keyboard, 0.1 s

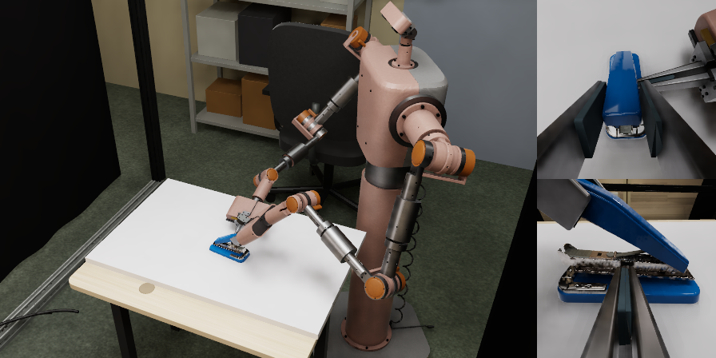R -113 1267 1489, -42 34 -84, -89 0 45, 0. L -100 1216 1445, -60 72 35, 51 0 86, 25. Camera 1294, 0 56 83, 100 0 0

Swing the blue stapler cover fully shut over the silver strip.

L> f1 j1 x4
